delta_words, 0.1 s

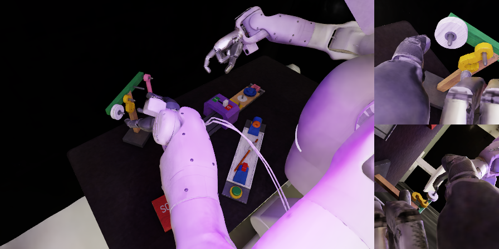R 116 463 677, -17 66 -74, 83 -31 -46, 57, tips -63 -60 200, -58 -126 200, -28 -77 100, -9 -79 93, 10 -87 83. L -161 457 450, -93 7 35, 35 26 90, 58, tips -57 63 199, -55 131 200, -23 75 103, -3 77 97, 16 85 87. Camera 703, 0 75 66, 100 1 0

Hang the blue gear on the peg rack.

R right 5 down 9 away 6 tipaway 1 cw 1 tipright 1 open 2t500500500i500500500l500500500 L right 0 tipaway 0 open 3t500500500i500500500l500500500
